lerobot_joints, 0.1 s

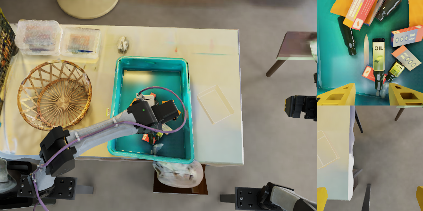R joints -12 77 97 -84 -7 -12, 274 -438 312, 44 3 -90, 3 -100 -2, 93. L joints -61 122 107 -71 -11 -67, 237 44 112, 20 5 -98, 11 -99 -2, 31. Camera -7 -13 1116, 30 2 -95, 6 -100 0
{"right_j1.pos": -11.9, "right_j2.pos": 77.4, "right_j3.pos": 97.0, "right_j4.pos": -83.9, "right_j5.pos": -6.9, "right_j6.pos": -11.9, "right_grip.pos": 100, "left_j1.pos": -61.0, "left_j2.pos": 122.0, "left_j3.pos": 106.5, "left_j4.pos": -71.0, "left_j5.pos": -11.4, "left_j6.pos": -66.7, "left_grip.pos": 34}

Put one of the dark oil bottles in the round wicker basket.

{"right_j1.pos": -11.9, "right_j2.pos": 77.4, "right_j3.pos": 97.0, "right_j4.pos": -83.9, "right_j5.pos": -6.9, "right_j6.pos": -11.9, "right_grip.pos": 100, "left_j1.pos": -61.5, "left_j2.pos": 123.7, "left_j3.pos": 106.8, "left_j4.pos": -69.4, "left_j5.pos": -11.2, "left_j6.pos": -68.0, "left_grip.pos": 33}
